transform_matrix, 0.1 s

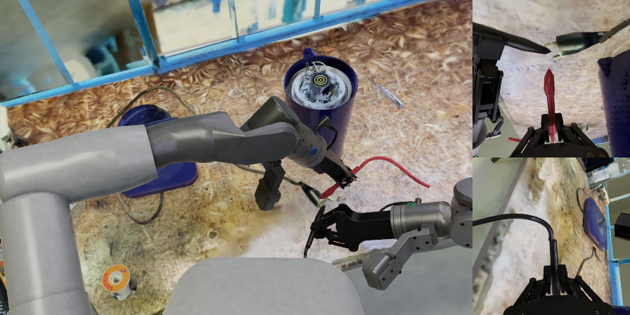R 356 -54 54, 8 90 -43, 44 36 82, 11. L 448 -109 101, 19 -53 -82, 88 47 -10, 10. Camera -4 -9 845, 54 13 -83, 9 -99 -9
right matrix: -0.897 0.435 0.075 0.356 0.251 0.362 0.898 -0.054 0.363 0.825 -0.434 0.054; gripper: 0.011
left matrix: -0.442 0.876 0.193 0.448 0.701 0.472 -0.534 -0.109 -0.559 -0.101 -0.823 0.101; gripper: 0.010

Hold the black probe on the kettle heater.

right matrix: -0.898 0.434 0.076 0.356 0.250 0.360 0.899 -0.054 0.363 0.826 -0.432 0.054; gripper: 0.000
left matrix: -0.454 0.868 0.201 0.448 0.685 0.484 -0.545 -0.107 -0.570 -0.110 -0.814 0.108; gripper: 0.000
